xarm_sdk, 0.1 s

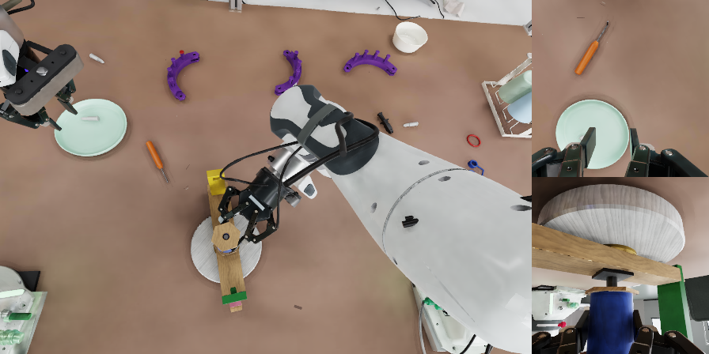R 106 24 104, -65 62 -44, -69 -73 0, 48. L 335 352 206, -1 0 -100, -89 46 0, 41. Camera -3 7 706, 38 -11 -92, -4 -99 10
right.set_servo_cartesian([105.5, 23.7, 104.1, -179.5, 64.2, -43.0])
right.set_gripper_position(464)
left.set_servo_cartesian([334.8, 352.4, 206.5, 179.7, -0.2, -117.5])
left.set_gripper_position(394)

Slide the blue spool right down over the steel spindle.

right.set_servo_cartesian([105.2, 22.8, 87.8, -178.7, 63.9, -42.1])
right.set_gripper_position(75)
left.set_servo_cartesian([334.9, 352.4, 206.5, 179.7, -0.2, -117.5])
